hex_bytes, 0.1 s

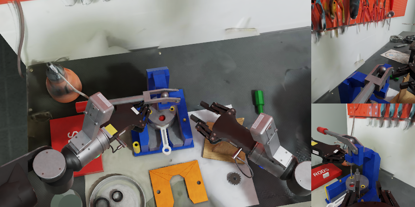R 103 749 269, -79 12 60, 60 0 80, 32. L -17 748 296, 70 27 66, 69 0 -72, 4. Camera 918, 0 93 36, 100 0 0

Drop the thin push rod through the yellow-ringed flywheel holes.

80080080080080080089E7BC7F9810800800800FFF
